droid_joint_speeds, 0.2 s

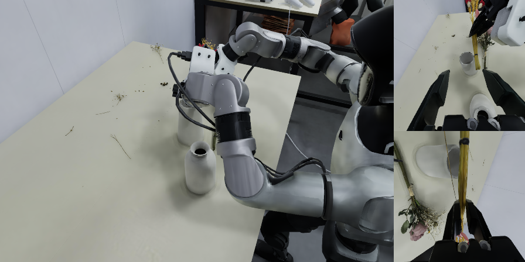R joints -77 -64 42 9 -11 11 62, 412 -172 178, 65 21 -73, 70 23 68, 7. L joints -95 27 -30 11 -12 70 -53, 383 -43 226, 43 -66 -61, -90 -36 -25, 60. Camera 172 432 606, 28 -66 -70, -92 -38 0

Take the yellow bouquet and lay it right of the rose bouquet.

[0.11, -0.33, -0.06, 0.26, 0.17, -0.54, 0.15, 1.00, -0.06, 0.27, 0.03, -0.17, -0.07, 0.11, -0.21, 0.26]
